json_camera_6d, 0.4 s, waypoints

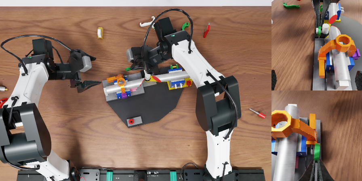R -8 -86 868, -75 31 59, -20 -95 25, 5. L -148 -72 822, 84 -7 53, 24 93 -27, 94. Camera 908, 0 -32 -95
{"right": {"position": [-0.008, -0.086, 0.868], "rotation": [-0.634, -0.074, -0.770, -0.197, -0.947, 0.254], "gripper": 0.005}, "left": {"position": [-0.148, -0.072, 0.822], "rotation": [0.481, -0.358, -0.801, 0.243, 0.932, -0.270], "gripper": 0.094}}

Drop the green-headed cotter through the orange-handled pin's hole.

{"right": {"position": [-0.019, -0.079, 0.864], "rotation": [-0.596, -0.092, -0.797, -0.218, -0.937, 0.272], "gripper": 0.000}, "left": {"position": [-0.147, -0.072, 0.822], "rotation": [0.481, -0.357, -0.801, 0.243, 0.932, -0.270], "gripper": 0.095}}
